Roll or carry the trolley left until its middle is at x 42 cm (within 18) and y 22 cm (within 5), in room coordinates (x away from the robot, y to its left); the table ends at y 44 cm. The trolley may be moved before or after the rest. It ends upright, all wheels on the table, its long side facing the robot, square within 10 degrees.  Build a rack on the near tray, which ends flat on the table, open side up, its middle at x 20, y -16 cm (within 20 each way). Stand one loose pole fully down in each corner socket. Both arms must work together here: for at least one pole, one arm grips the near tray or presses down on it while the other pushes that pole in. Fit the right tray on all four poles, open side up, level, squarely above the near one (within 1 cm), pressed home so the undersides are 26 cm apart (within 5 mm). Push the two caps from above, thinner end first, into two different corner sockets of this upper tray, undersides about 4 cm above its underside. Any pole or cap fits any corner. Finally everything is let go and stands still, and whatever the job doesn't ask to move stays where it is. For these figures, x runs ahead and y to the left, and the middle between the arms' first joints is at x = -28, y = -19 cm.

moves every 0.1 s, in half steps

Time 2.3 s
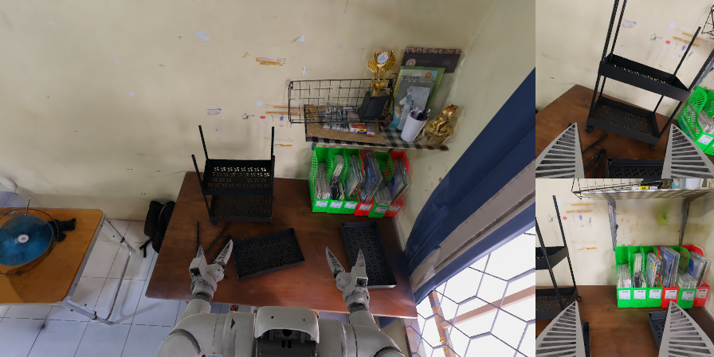C551 R576748369505532595600502494119e546713207 L449755377507536593595470505119e452713213

R491518509498498500460 L489516509496502502460
R481536518494496498460 L475530518493504507460
R465564541490494497460 L461556545489506509460e431590562
R455582562488490497465 L449576566485508513460e405612596
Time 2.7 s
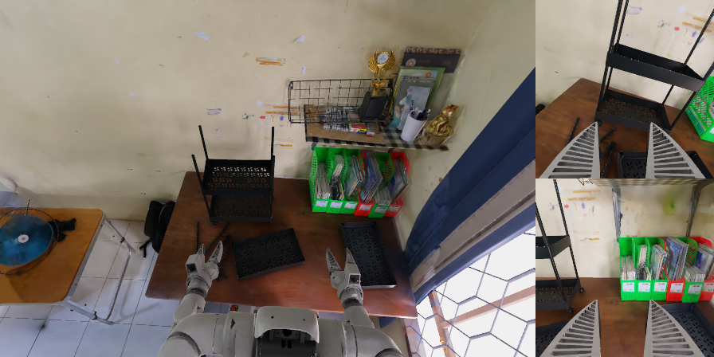C551 R571759374502538593600501497057e549721212 L441765382506544589597475505056e446723221

R452590572484488499473 L442588583481510518472
R452590574482490501494 L441590589479510516500
R452590574480490502500 L437592589477506516505
R454592572478488500500 L435594587475504516500
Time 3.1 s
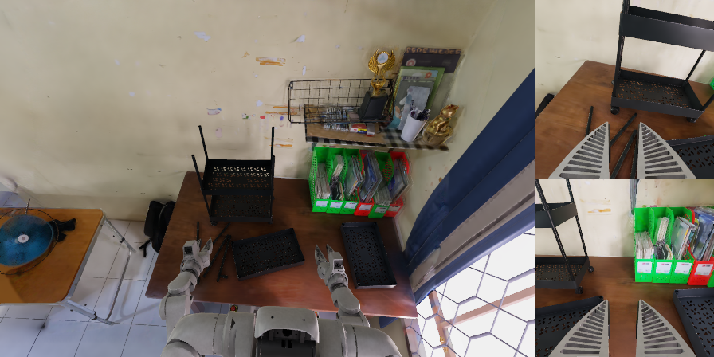C551 R561779386494551586600503505039e553740231 L429786396505560580599487504038e429741247

R454590574478486498500 L429596588473500514500
R452590576480484498500 L429596590473498512500
R452588578482484495500 L429592592473496510500e444510653
R454588578481482491500 L429592592473494510500e450496652
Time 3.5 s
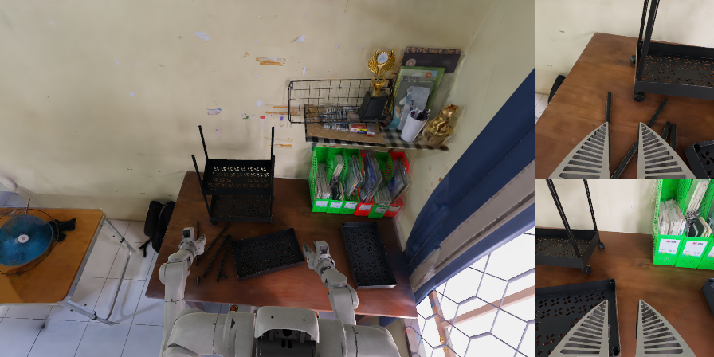C551 R550799399486564575599503516039e557751254 L415808411498575566600495508038e418746275

R460588575483482491500 L439588585476492506500
R468588573487484491500 L446586579480492504500
R480574552494490494500 L462568555490496503500
R493554535 L479550534
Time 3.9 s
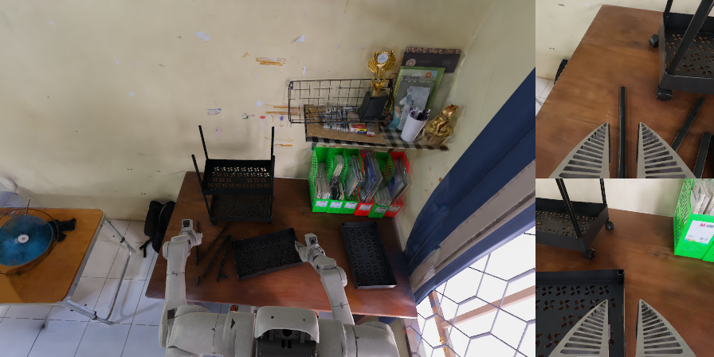C551 R544816410482571569597501524039e560755270 L407824423495582557599498511038e414744295

R499528516 L491528513
R499508508 L496510504
R498496506 L498498504
R498496504
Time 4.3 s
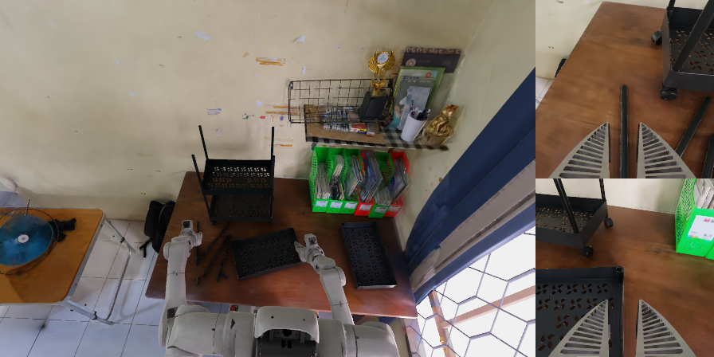C551 R544819411482571569597500524039e560755271 L406827424495582557599499511038e414744296

R498496504
R498496504
R498498504
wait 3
R498510502 L500510502
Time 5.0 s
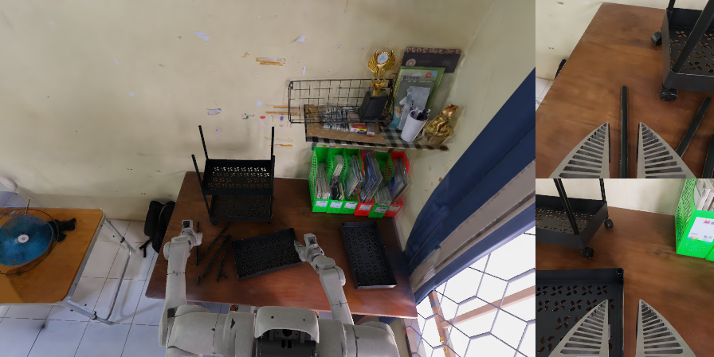C551 R544819411482570569597500525039e560755271 L406827424494582557599499511038e414744296

R498518504 L500518504
R497538508 L498536506498498500500
R495552512500498498500 L499550508
R497556508 L501546508
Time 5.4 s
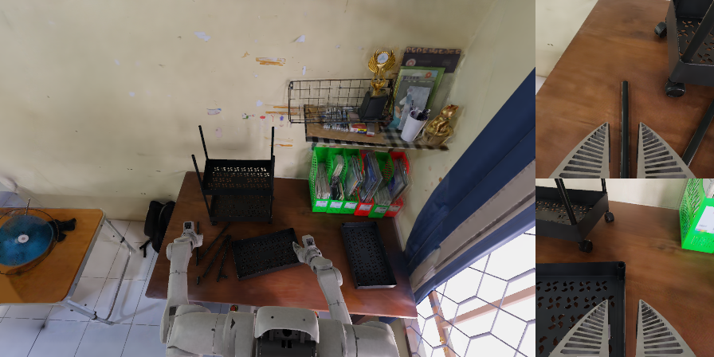C551 R543827413482571569597500525039e559755272 L406835425494582556599499512038e415744298

R500552506 L502536506
R502538502 L502524504
R502526502 L502516502
R502512502 L502508500
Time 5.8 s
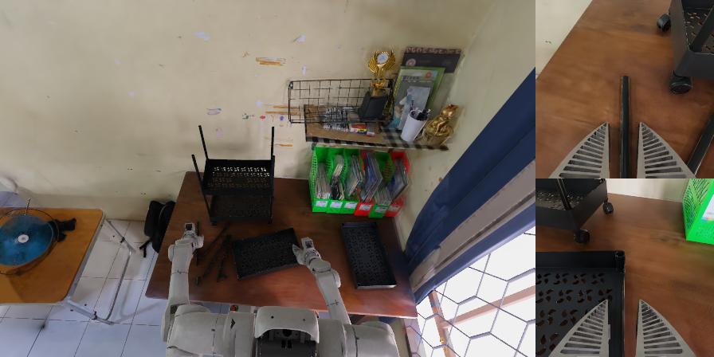C551 R543834413482571569597500526039e559755273 L406839426494582556599499512038e415744299

R500504500 L502504500
hold
hold
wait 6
R500500500500500500461 L502500500500500500461
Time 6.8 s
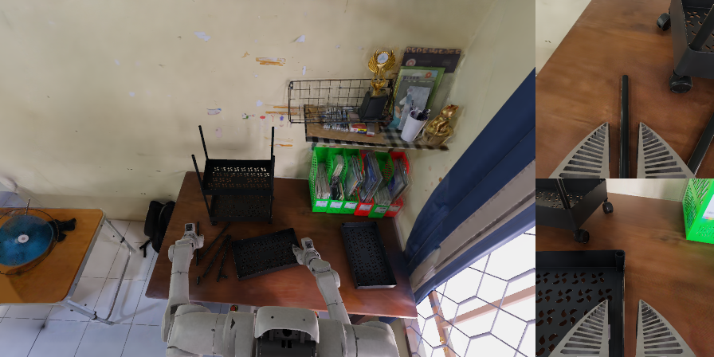C551 R543834414482571569597500525029e559755273 L406839426494582556599499512029e415744299

R500500500500500500461 L502500500500500500461
R500500500500500500480 L500500500500500500481
L500498500500500500490
L500498500500500500490
L498500500500500500490
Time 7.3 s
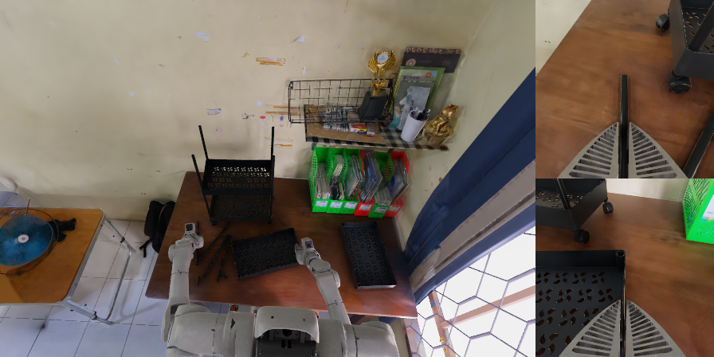C551 R543834414482571569597500525004e559755273 L406839426494582556599499512010e415744299

R513498487500502500497 L500476494
R524496476500504500497 L501450490
R541502457498512500497 L512428479502502500490
R548506446498518500497 L526418468504506500490
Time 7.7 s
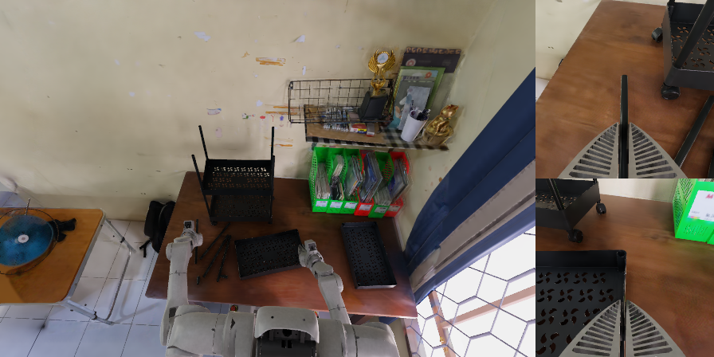C551 R548832409486570570598499520004e559754268 L408828424494582558599499511010e415745295

R545508440498520502497 L560428445506514502490
R543508440498520502497 L587442429508522505490
R544506442498520502497 L612458421511532509490
R544506442498518502497 L624464422513538511490
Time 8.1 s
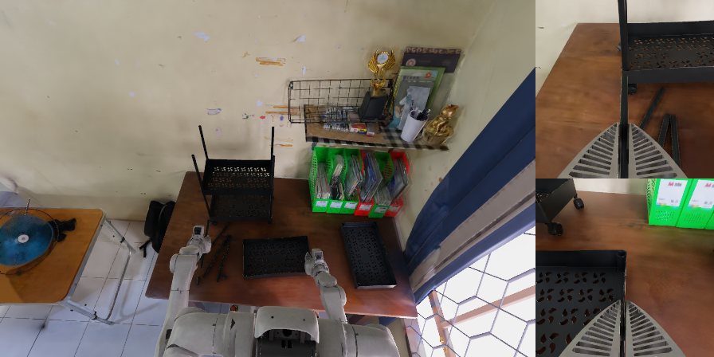C551 R558833399496570571600499507004e555752257 L426815413501577564600504493010e413744280

R546504442498518502497 L626464440515546517490e450460430
R546504442498520502497 L627464454516550523490e439450463
R540506447500518502497 L625460478517556531490
R536506449500514502497 L622456496519558535490
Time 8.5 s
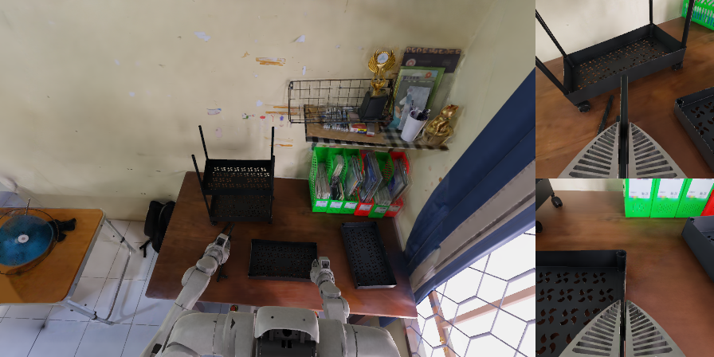C551 R567833389504570571600499495004e551749249 L453808406514570570589523460010e403736276

R529508460498508500497 L618452515523562538490
R522506472 L617448527525562542490
R511504485 L613446537530562546490
R505504492 L608442548532562546490
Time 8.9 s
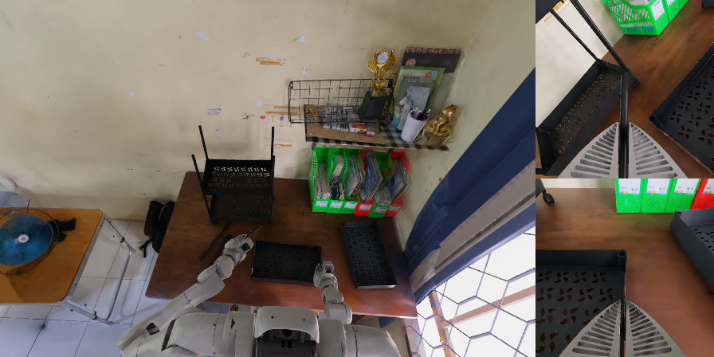C551 R570833385506571570600499493004e551748246 L478801408526565572553552433010e396727295

R502504496 L605440556534564547490
R502502496 L603438562536562549490
R502502496 L601438564540560551490
R502504496 L604434566540560551490
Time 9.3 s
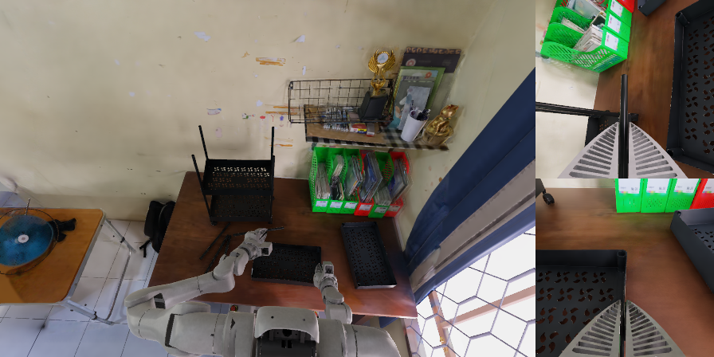C551 R570834385506571570600499493004e551748245 L501794415537560571498577436010e399720320

L607440558542562551490
L612442551544562551490
L613456535542562553490
L614462525544562555490
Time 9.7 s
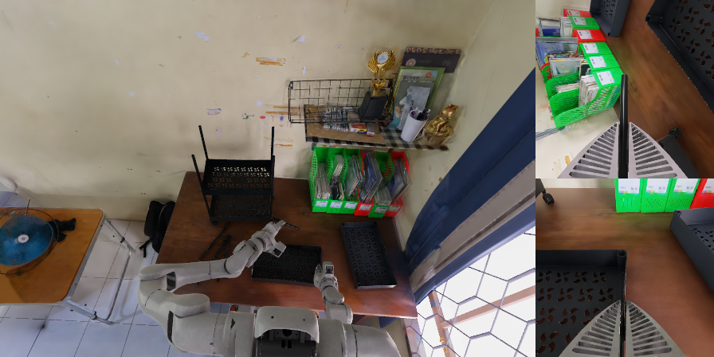C551 R570834385506571570600499492004e551748245 L523786421546556569446580472010e408714337

L615470509544562555490e555480564
L614476497544560555490
L613490477545560557490
L612492469545562557490
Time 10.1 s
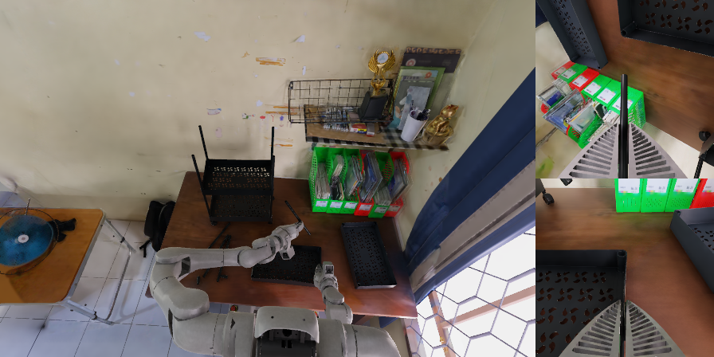C551 R570834384506571570600499492004e551748245 L546784418553555564418552524010e420710349

L609496459544562555490
L607502453546560552490
L591518455540550543490e581486534
L577528460533542535490e574496522
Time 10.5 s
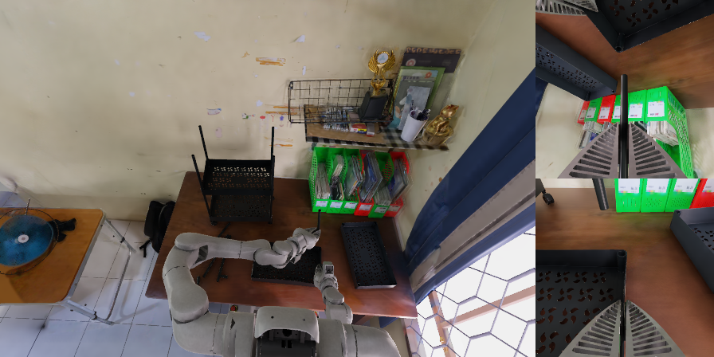C551 R570834384506571570600499492004e551748245 L565787409558556559424510565010e434705358

L546554468518526523490
L529562482509514511490
L511556493502504504490
L506542494
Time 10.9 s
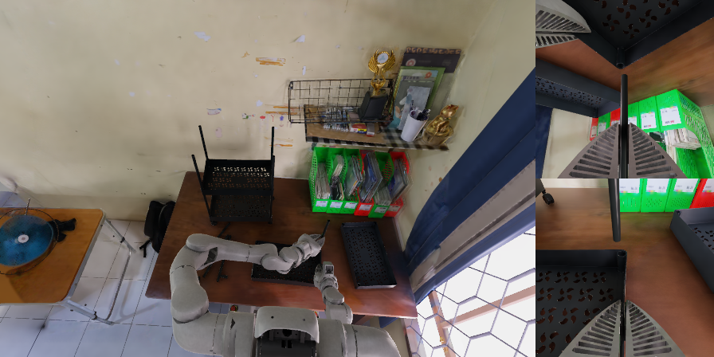C551 R570834384506571570600499492004e551748245 L570798406559557558430500572010e442708358

L502522496
L502510496
hold
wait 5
L502502500
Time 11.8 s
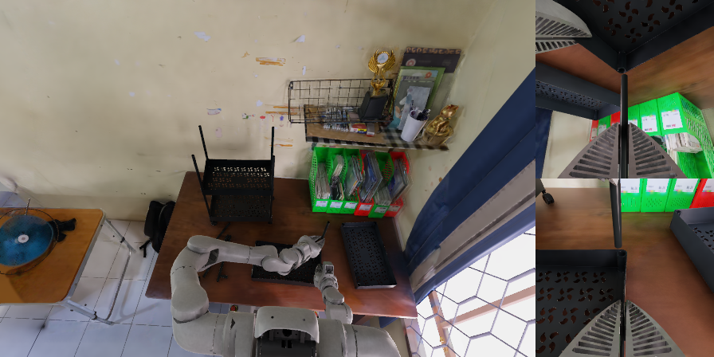C551 R570834384506571570600499492004e551748245 L570800405559557557430500572010e443709358

L504504500
L506508498
L510512495
L506518496
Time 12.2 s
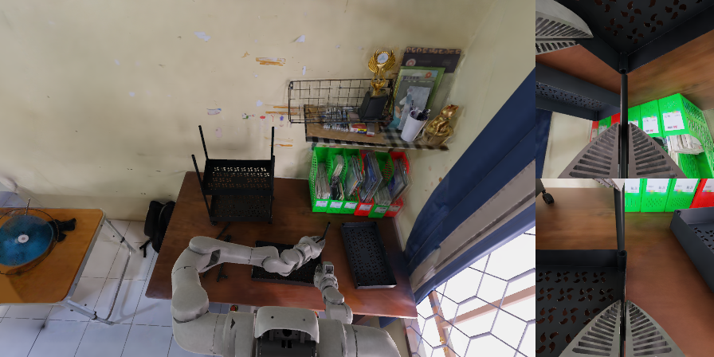C551 R570834384506571570600499492004e551748245 L572801405559557557430500572010e444710357

L504522498
L500518500
L500514498
L500508498
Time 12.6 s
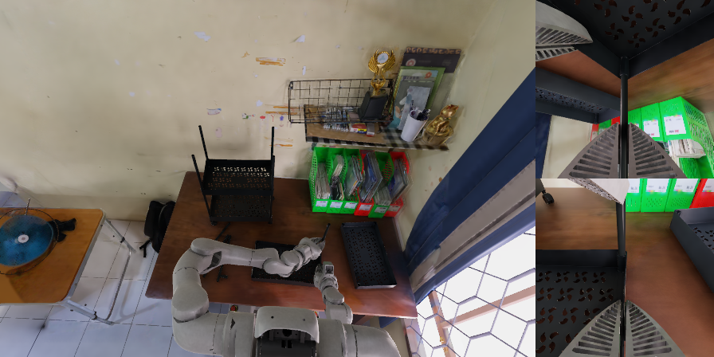C551 R570834384506571570600499492004e551748245 L572804405559557557430500572010e445712356

L500504498
hold
hold
L500504500500500500508
L500506500
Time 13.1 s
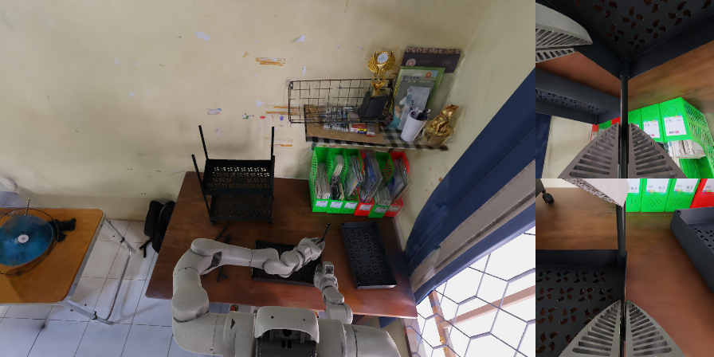C551 R570834384506571570600499492004e551748245 L572805405559557557430500572010e446712356

L500514500
L500520500
L500520500
L500514500
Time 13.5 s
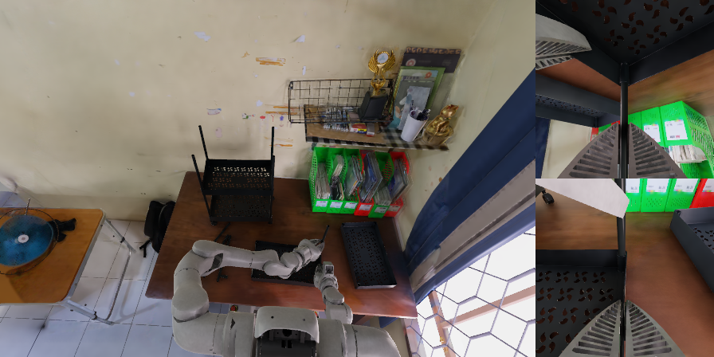C551 R570834384506571570600499492004e551748245 L572808405559557557430500572010e446714355

L500508500
L498506498
R500500500500500500537 L498506496500500502523
R500500500500500500537 L498506496500500502523
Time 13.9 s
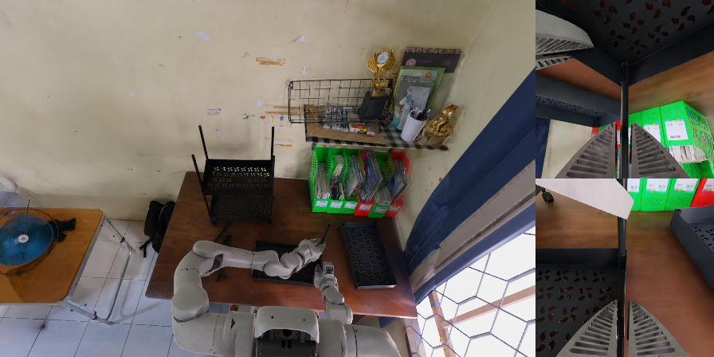C551 R570834384506571570600499492024e551748245 L572808405559556558430500572025e447714355

R500496502502500500527 L498504500500500502515
R500496504502500500505
R500496506
R500496504
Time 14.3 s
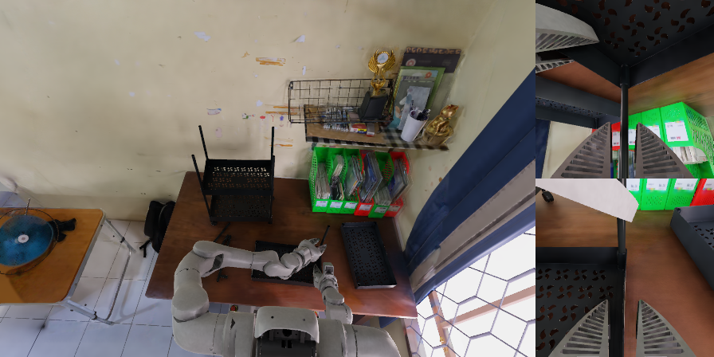C551 R570835384506571570600499492039e551748245 L572809405559557557430500572033e447714355

R500494504
R500472498 L483488489
R501450490 L468478476498498498500
R517444483507498511500 L438480483485488493500
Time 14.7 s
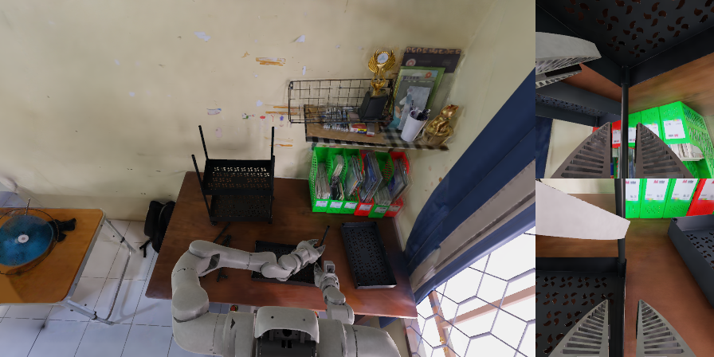C551 R571827384505570572600501493039e553747243 L568806401559557557429502571033e442713355

R533444483516496519500 L417486495473476488500
R563450491525490534500 L393492517462460481500
R582456499530484550500 L378506524452452478500
R604464516518488529500 L370512530450446476500
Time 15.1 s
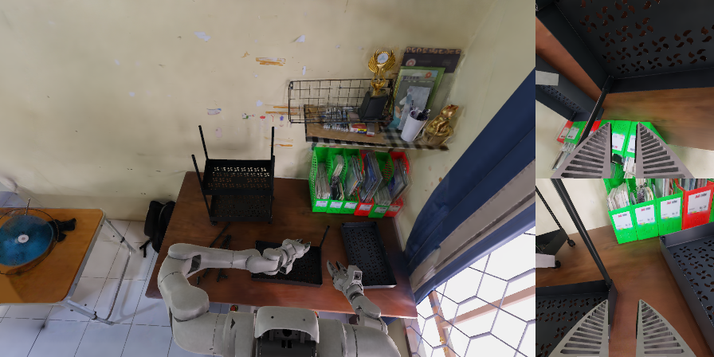C551 R585818383484555582596526501039e564747240 L548805405552566555415529544033e425711351

R603464536504492506500 L372512532452442476500e412500453
R591464559486494473500 L374514530452440474500e420502448
R586476569470498446500 L371522522452440474500
R561484565476496456500 L374518524454438474500
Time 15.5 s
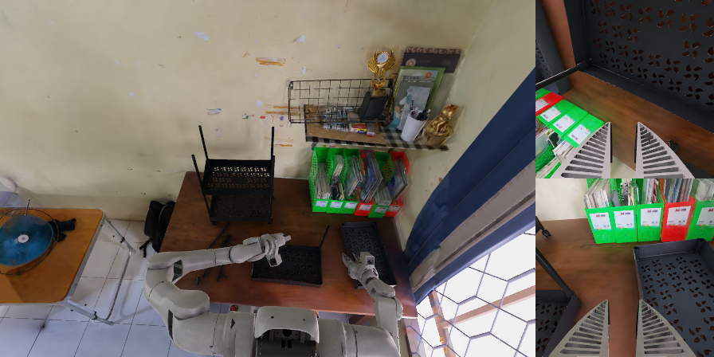C551 R603814392493567574600507502039e578750252 L523807411543575550415553493033e410710343

R552496554486494477500 L376512526456436473500
R535526533493498489500 L378510524460434471500
R516540523 L377510522462432471500
R501530512 L377514518461430469500
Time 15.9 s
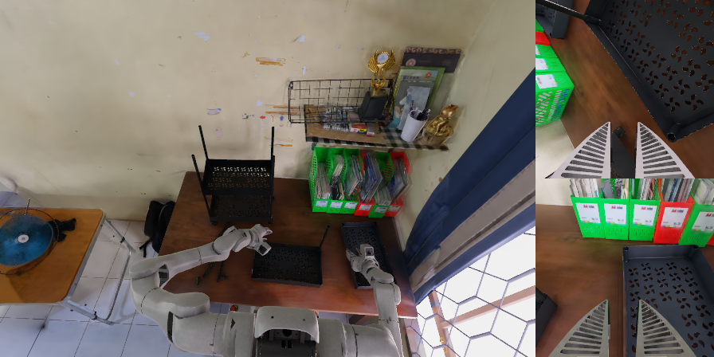C551 R609818398498571571600500503039e583751261 L500808417538581546443559442033e400707335

R500510506 L377514518463430467500e458494445
R498500504 L377520514465430467500e461496443
L376536502463428467500
L378538506465428467500
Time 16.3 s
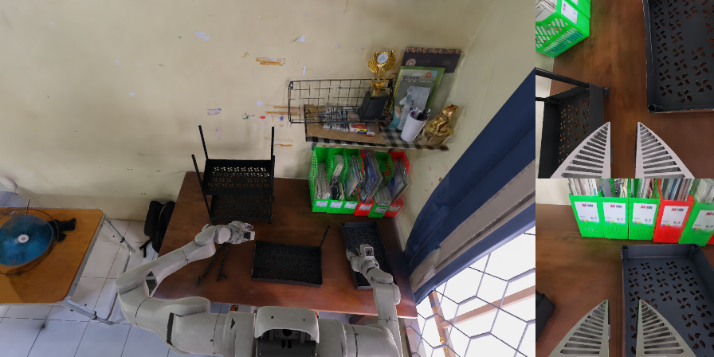C551 R609819399498571571600500503039e583751261 L477810421537582544495549413033e393705325

L379536512469428466500
L379544512469428466500
L379550512469428468500
L381554514471428468500e499532466
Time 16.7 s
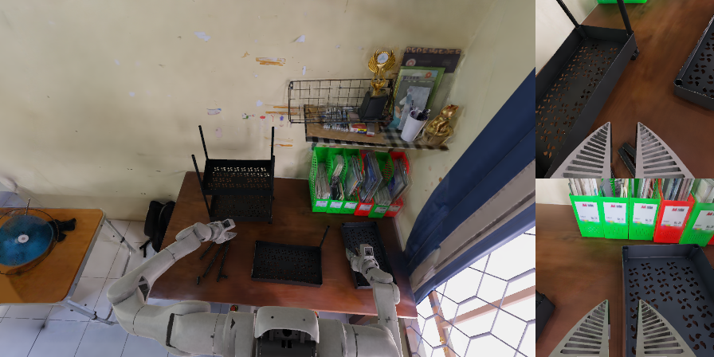C551 R609819399498571571600499503039e583751261 L454816425535582546550526417033e390706319

L389558515473430466500e506544469
L408574503476438470500
L422572508480446476500
L457562509487468483500
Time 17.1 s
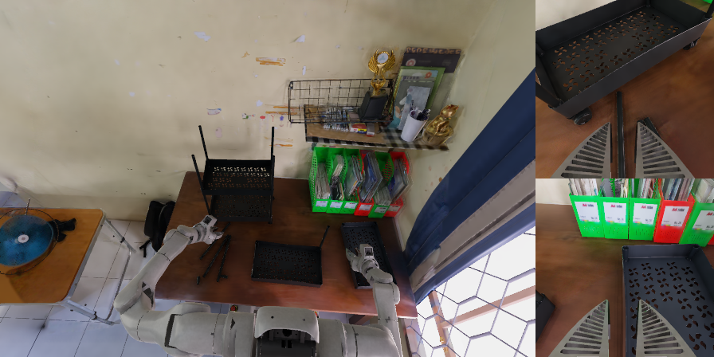C551 R609819399498571571600499503039e583751261 L437828428531582548581502442033e392713316

L481556508493484491500
L499538510498494496500
L503526508
L502510506
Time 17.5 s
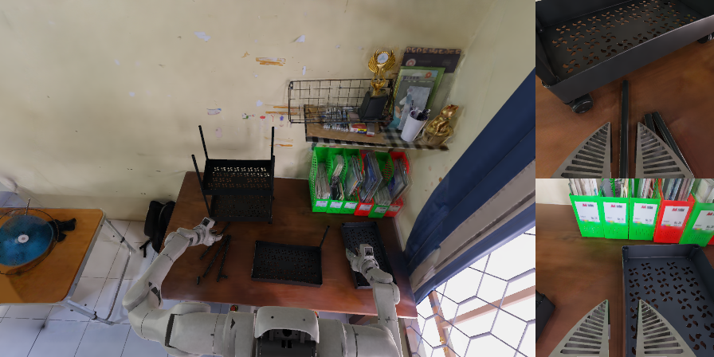C551 R609819399498571571600499503039e583751261 L436836429532582547584499446033e395717318

L502502504
hold
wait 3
L500510498
L500520498
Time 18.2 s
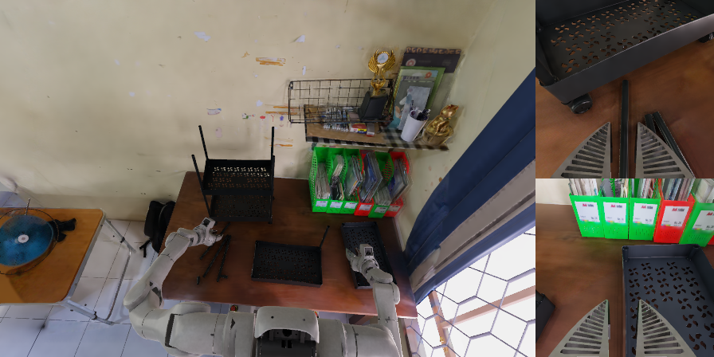C551 R609819399498571571600499503039e583751261 L436837429531582547584499446033e396718318

L502520498
L502512500
L502506502500502500467
L502502502500502500467
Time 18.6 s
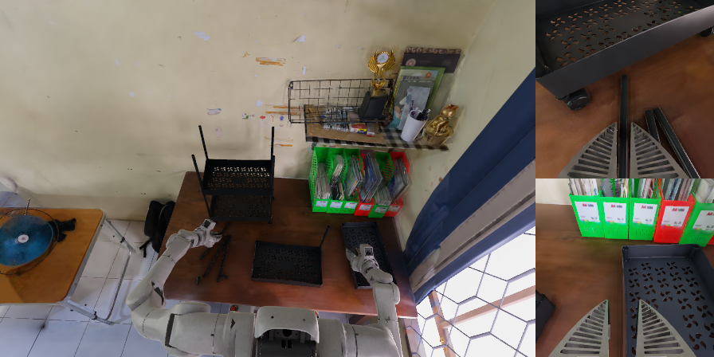C551 R609819399498571571600499503039e583751261 L436840429532583547584499445012e397719319

L500498502502500500485
L500498500502500500490
L500498500500500500490
L498498500500500500490
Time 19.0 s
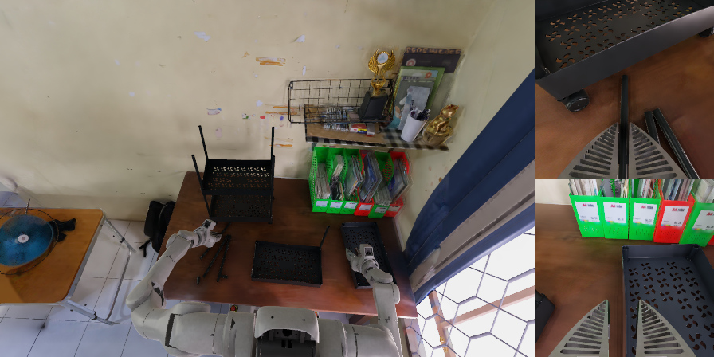C551 R609819399498571571600499503039e583751261 L436839429532582547584499445010e396719318

L486492481
L475488460
L477482440504508504490
L486478427507518507490
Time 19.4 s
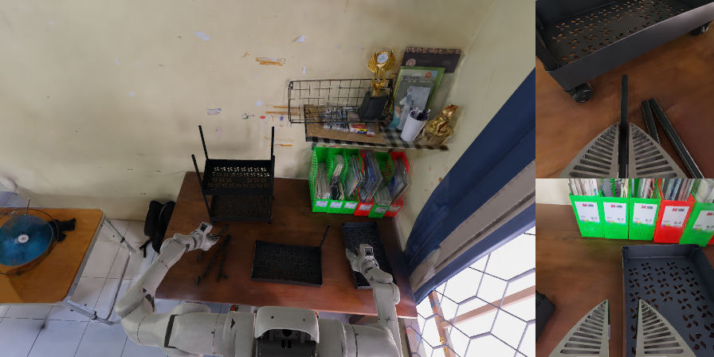C551 R609819399498571571600499503039e583751261 L433835422532581548582502442010e391715312

L520470422517538517490
L548462426526554522490
L575456430532566528490
L585456435537570531490
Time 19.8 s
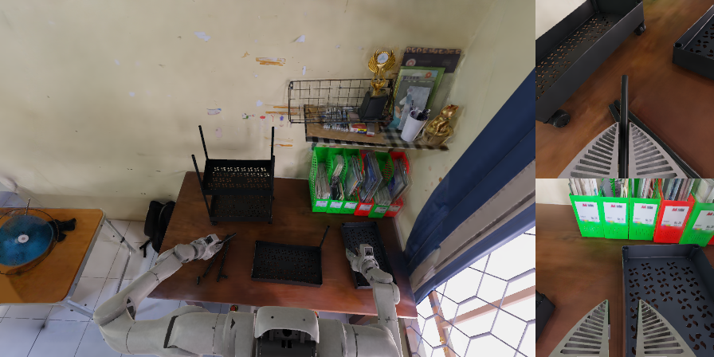C551 R609819399498571571600499503039e583751261 L443826411538577551552528419010e385705305

L597456438536572529490e486470479
L600456442536570529490e490482481
L605464437536568527490
L610462443536570525490
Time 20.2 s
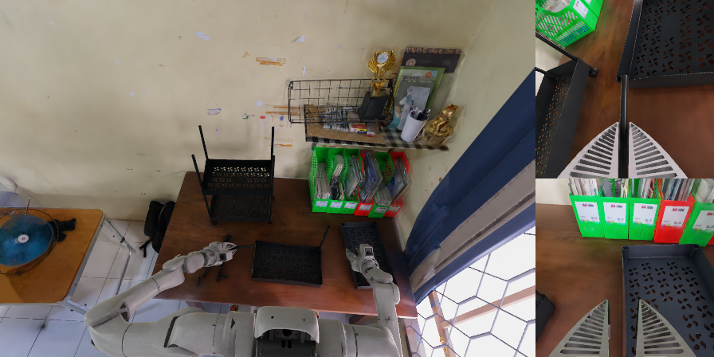C551 R609819399498571571600499503039e583751261 L463817401547572550500557418010e383701302

L610460449538570525490
L611456459540568525490e504518496
L615458459540566523490e507532493
L622466450536564521490
